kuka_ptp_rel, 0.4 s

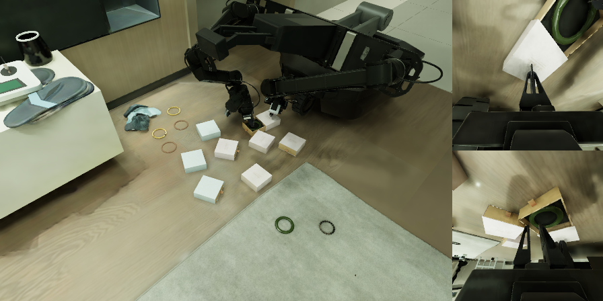R joints 38 123 -44 -51 -19 64, 102 -75 58, -19 27 -95, -75 -66 -4, 19. L joints -60 162 -73 -72 49 -48, -25 -70 53, 9 -15 -98, 51 -84 18, 0. Camera 862 617 948, -45 -52 -73, -76 65 0

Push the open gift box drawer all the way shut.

R: PTP_REL {A1 -4.46, A2 -5.69, A3 -8.76, A4 21.27, A5 2.05, A6 -31.82}
R: GRIP(18.6)
